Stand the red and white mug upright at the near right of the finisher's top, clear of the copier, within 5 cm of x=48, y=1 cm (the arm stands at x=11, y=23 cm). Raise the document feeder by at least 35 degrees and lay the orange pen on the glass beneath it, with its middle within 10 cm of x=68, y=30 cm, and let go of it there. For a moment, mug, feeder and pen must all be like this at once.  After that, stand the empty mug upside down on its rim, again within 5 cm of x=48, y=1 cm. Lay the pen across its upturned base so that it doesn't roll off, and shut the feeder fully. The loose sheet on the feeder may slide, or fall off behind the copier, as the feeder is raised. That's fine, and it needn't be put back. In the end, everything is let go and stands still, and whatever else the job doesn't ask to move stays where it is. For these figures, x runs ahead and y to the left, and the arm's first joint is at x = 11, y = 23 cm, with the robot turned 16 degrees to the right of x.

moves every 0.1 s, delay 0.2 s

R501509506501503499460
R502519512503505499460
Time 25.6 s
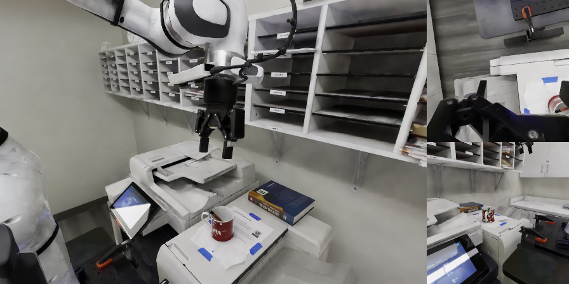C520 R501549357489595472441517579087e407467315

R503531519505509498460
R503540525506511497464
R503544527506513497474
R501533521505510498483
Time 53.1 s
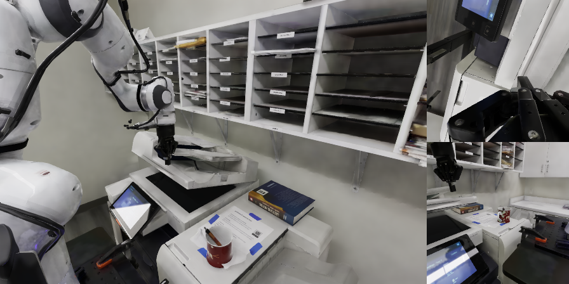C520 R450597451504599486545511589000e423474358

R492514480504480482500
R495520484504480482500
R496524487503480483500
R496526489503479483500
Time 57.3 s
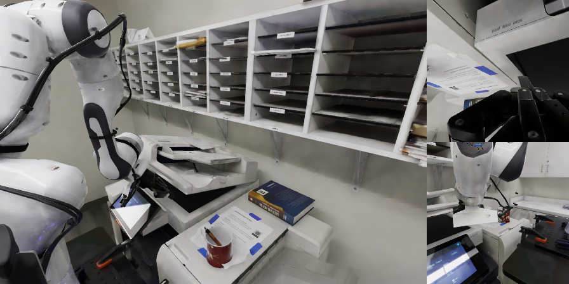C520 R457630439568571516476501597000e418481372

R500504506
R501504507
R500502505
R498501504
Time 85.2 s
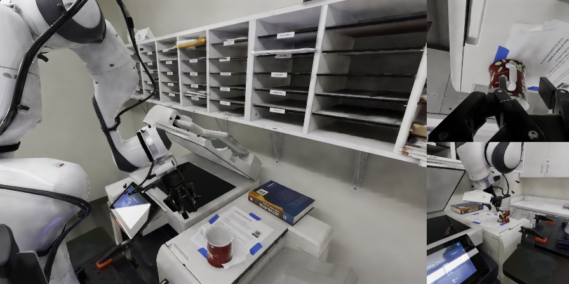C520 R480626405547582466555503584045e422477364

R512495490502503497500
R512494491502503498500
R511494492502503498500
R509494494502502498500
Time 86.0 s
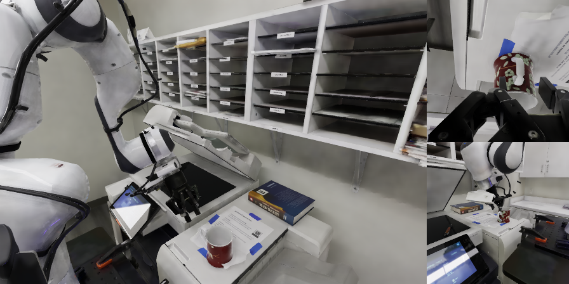C520 R482626401546581464558503581045e423476363

R506495499502501498500
R505495499502501498500
R504496499
R501498499
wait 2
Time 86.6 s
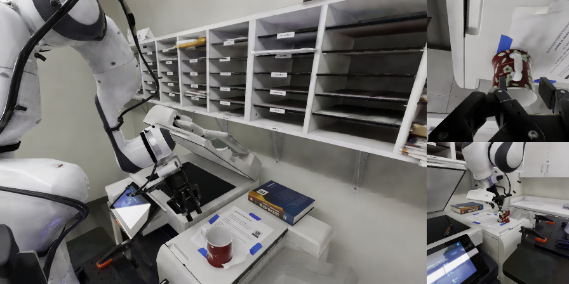C520 R484625401547581465559501581045e424476362

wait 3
R503505499
R506510497
R511519493
R515527491
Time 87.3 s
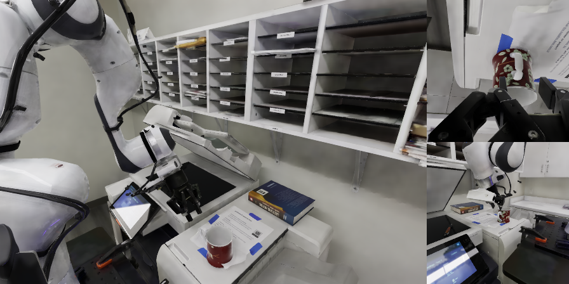C520 R484625401547581465559501581045e424476361

R515526492
R514526493
R513523495
R513521498
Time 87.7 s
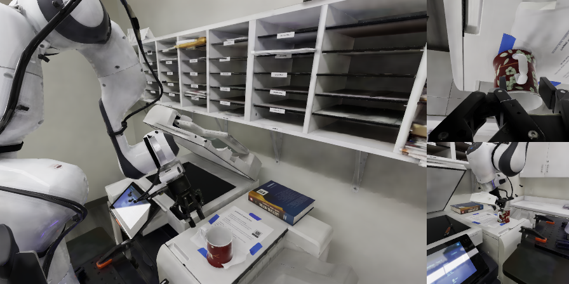C520 R487629398547581465559501581045e425477364

R512518500
R512516501
R512514502
R512514502
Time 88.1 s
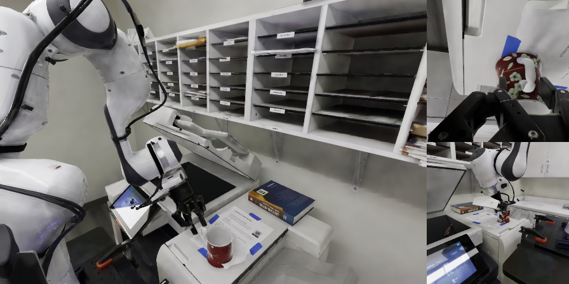C520 R488634395546581465559501581045e426480368

R512514502
R512513503
R511512503e497513518
R510510504e496511516
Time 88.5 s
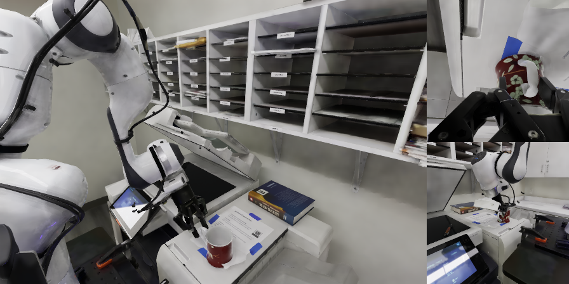C520 R490636394546581465559501581045e427481370

R508508505
R506506506
R505505507
R505504506500499499460
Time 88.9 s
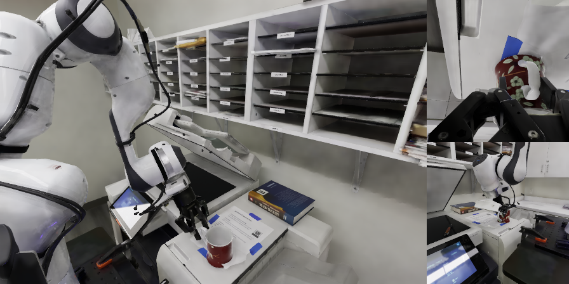C520 R491638394546582465559501581045e426483372

R505504506500499499460
R504504504499499499460
R503504503499500499467
R501503502500500500476
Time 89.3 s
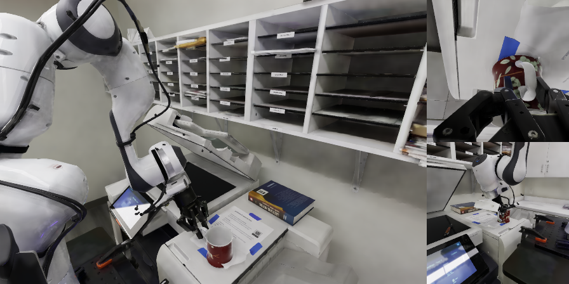C520 R492638395547581466559500581028e426483373

R500502500500501500486
R500502499500501500486
R500502499500501500486
hold
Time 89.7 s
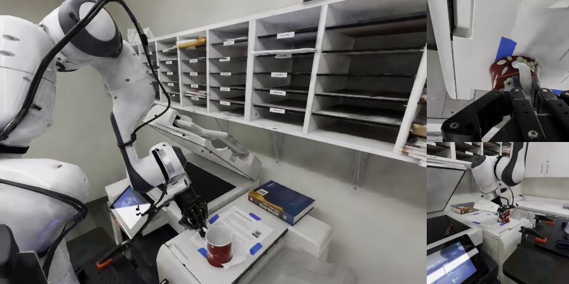C520 R492638395548581465558500581014e425484374

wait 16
R499494499
R500487499500500501490
R501480498505500507490
R502473497509500513490
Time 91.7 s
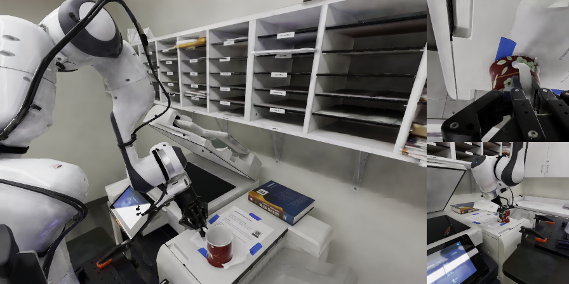C520 R492638395547581465559500581014e426484373

R503467495513500518490
R502463492516500522490
R499463490518500523490
R496464490519499524490
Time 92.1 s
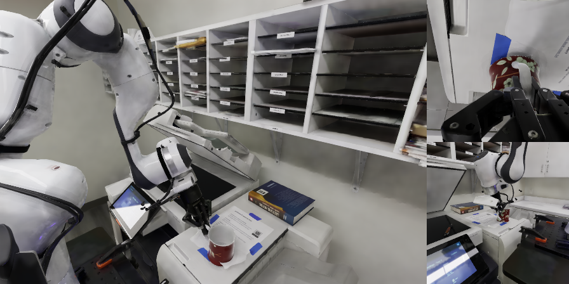C520 R496635396536589472561501579014e430480367

R493466491519498523490
R493468493519498523490
R494470494519497522490
R495472494520497521490
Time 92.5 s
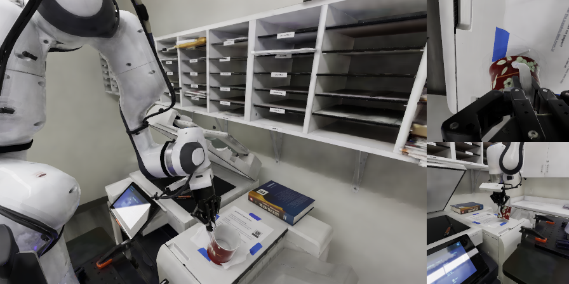C520 R498629393513598487564502577014e436475355

R495475493519497521490
R496476494519497522490
R497478497519496523490
R499479499520496523490
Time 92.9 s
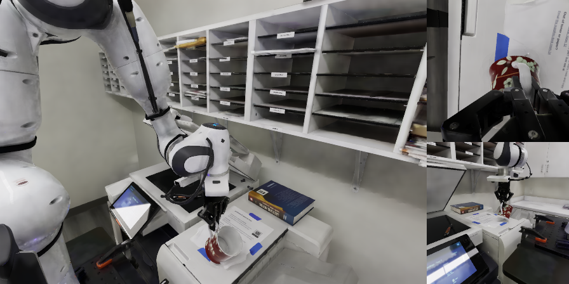C520 R500626389496600503565500576014e438473348

R502482501520497522490
R504486501521497521490
R506490501520497521490
R506493501519497520490
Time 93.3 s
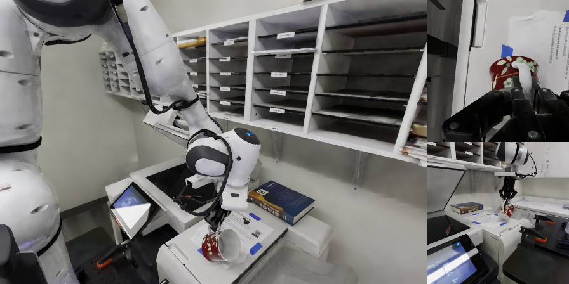C520 R501623386474594520565501576014e443474345

R507495501518498519490
R507495502518498518490
R507495502517498516490
R506494502516498515490
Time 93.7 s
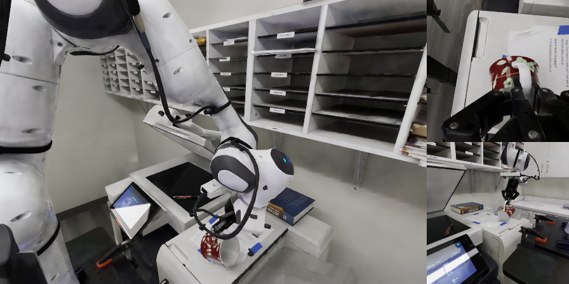C520 R503624383456582537566502575014e453480347

R504495502515498514490
R502496503514498514490
R501497504514498513490
R501498504513498512490
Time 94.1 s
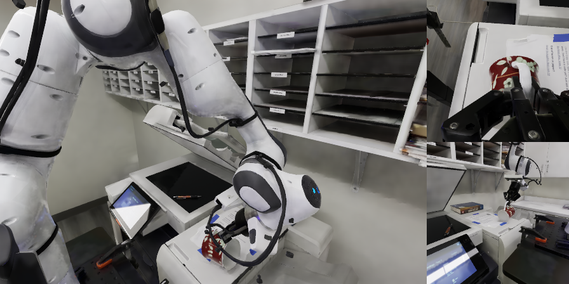C520 R506625381447571546566501575014e463487348

R499496506510498509490
R498497507508498507490
R496499509506497504490
R494500509505497503490
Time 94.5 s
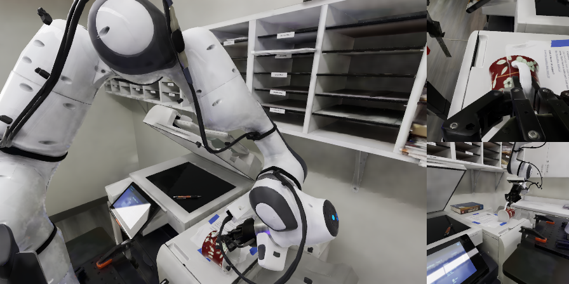C520 R508627380442563551567501574014e469492348

R493501509504497503490
R493501508504498503490
R493499508504498502490
R493499507504498502490
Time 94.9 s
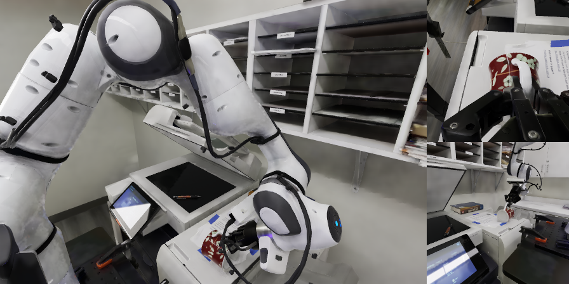C520 R508628381440561552566501575014e471494348

R493499507504498502490
R493499507504498502490
R493499507504498502514
R493499507504498502510
R493499507504498502510
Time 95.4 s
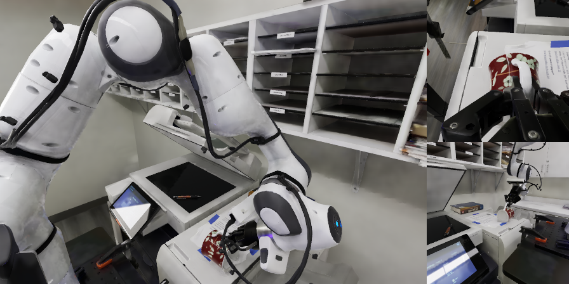C520 R508628381440561552566501575014e471495348

R494498507504498502500
R498494505503499501500
R501490502
R500490501
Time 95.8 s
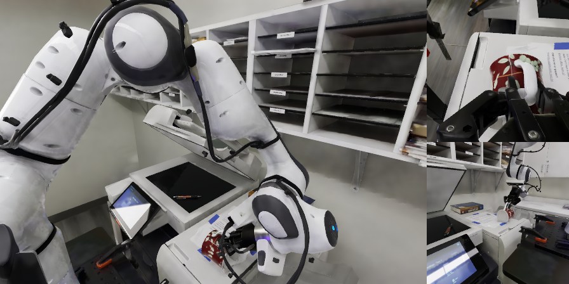C520 R507630382439559552565501576024e473496349

R499491500
R498493500
R498494500
R498496500
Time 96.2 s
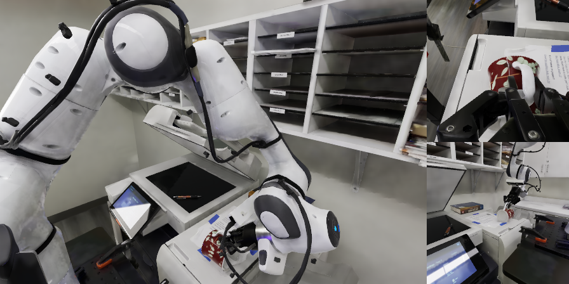C520 R507629382438558553565500576024e473496348

R497497499
R497499498
R496500498
R496501498
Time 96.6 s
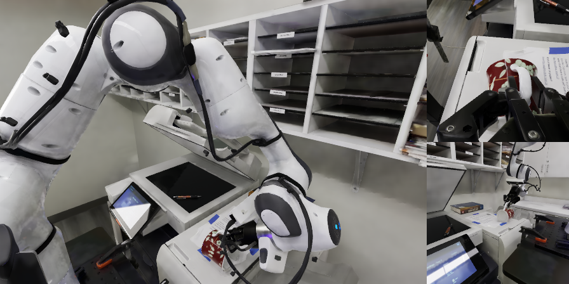C520 R507628383438558553565499576024e472496348

R497501498
R498501498
hold
hold
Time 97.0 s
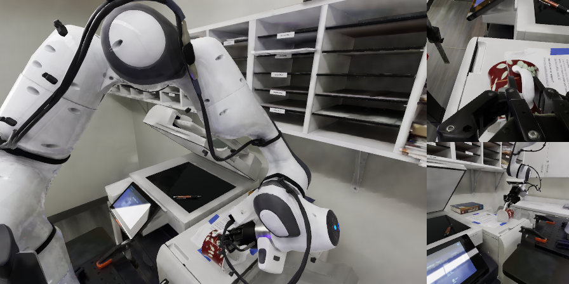C520 R506628383438558553565500576024e472495348

hold
hold
hold
hold
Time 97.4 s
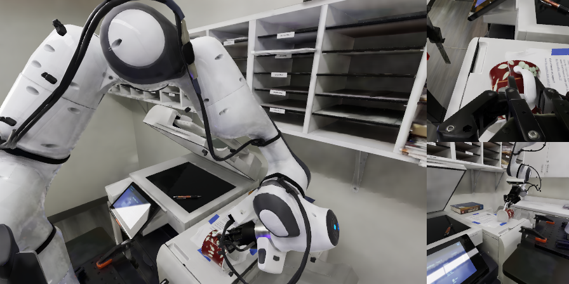C520 R506628382438558553565500576024e472495348

R502501500497500496500
R502502500494500493500
R501501500489500488500
R499500501485500484500
R497498502482500481500
R496496501482501480500
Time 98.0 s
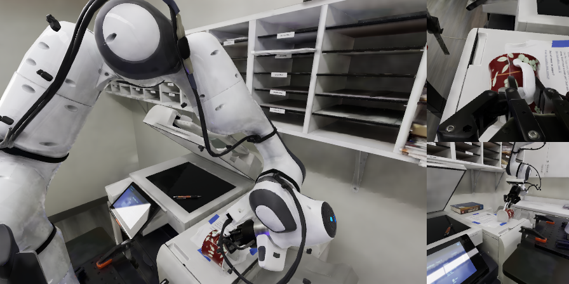C520 R508629382443566549565499576024e469492348

R495495499482501480500
R496495496482502480500
R496496495482502480500
R497497495482502480500
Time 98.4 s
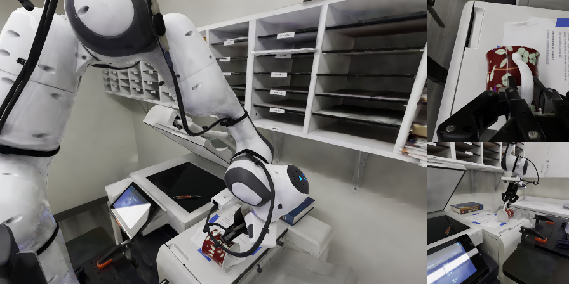C520 R508630383461586533564500577024e457483350

R497497495482501480500
R497497495482501480500
R497497495482501480500
R498498496483502480500
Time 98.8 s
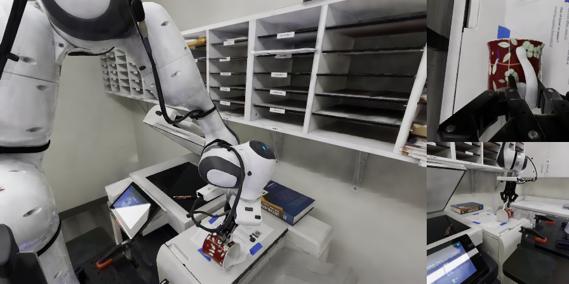C520 R509629382479596517564500577024e448478350

R498498496483502480500
R499499496483502480500
R500499496484502480500
R502499496484502480500
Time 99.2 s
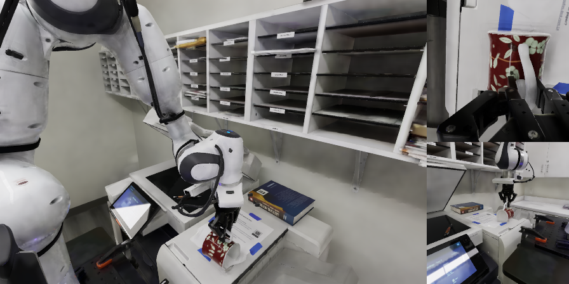C520 R508629382500600498564501577024e440476352

R505500495484502481500
R509500495484501481500
R514500495484501481500
R518499495485501481500
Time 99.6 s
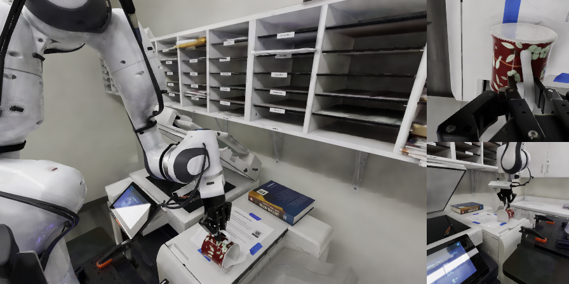C520 R505629381518597484564501577024e432476358

R520497495486500482500
R522495495487500482500
R523493497488500484500
R523492498489500485500
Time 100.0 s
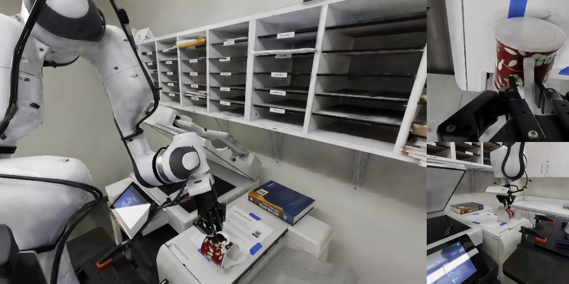C520 R504630381530591472565502576024e421480369

R523491500491499487500
R522490501493499489500
R521490500494500491500
R519490500496500493500
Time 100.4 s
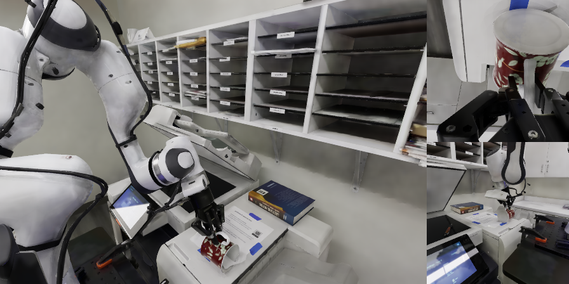C520 R504631380539585465565501576024e413485377

R518490501496500495500
R517490501497500496500
R517490502497500496476
R514491502498500496476
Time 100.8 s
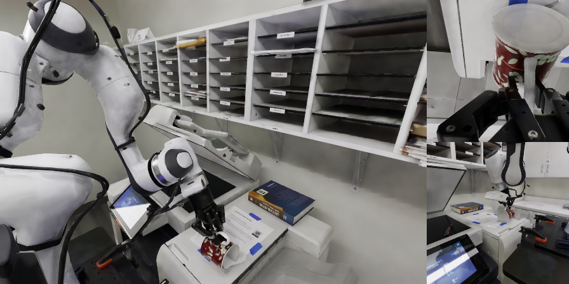C520 R506630379542583463565501576024e410488380

R509494503498500497478
R504496502498500499487
R502498501499500500487
R500498501500500500487
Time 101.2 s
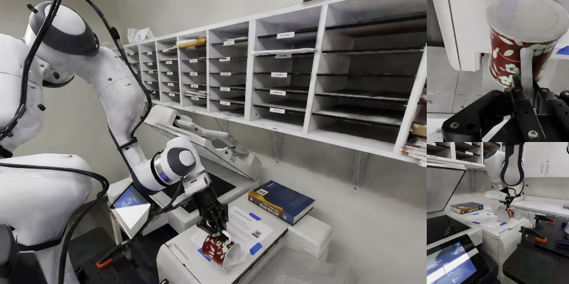C520 R509628380544581462565501576013e409489381

hold
hold
hold
R498501500
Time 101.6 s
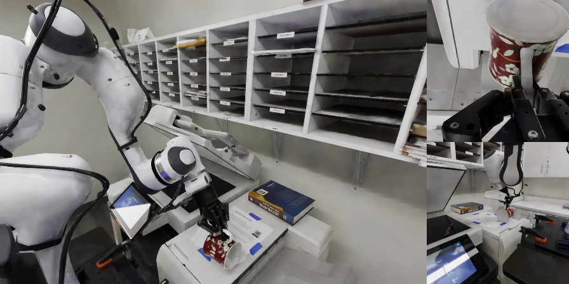C520 R510628380545580461565500576013e409489381

R498501500
R498501500
R498501500
R498501500
R498501500
R498501500
R498501500
R498501500
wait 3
R500494499
R502487498501500501490
R504485496506500506490
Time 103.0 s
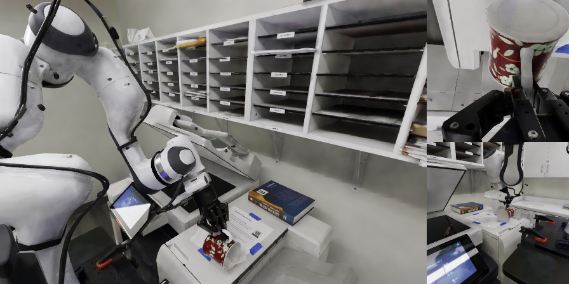C520 R509628380545581461565501576013e409489381

R505487494510500512490
R506491493514500518490
R507495493518499522490
R507497496521499523490
